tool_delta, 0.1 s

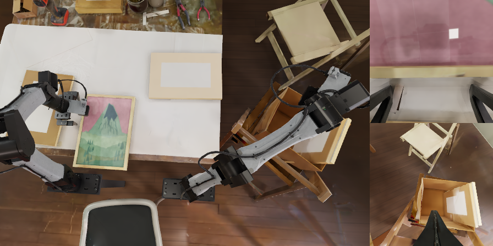R 412 739 274, 35 76 55, 88 -7 -46, 0. L -480 1025 303, 15 99 -1, -6 0 -100, 98. Camera 1039, -1 97 24, 100 1 0

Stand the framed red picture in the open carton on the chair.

R495508496495499497500 L500505504499502500501
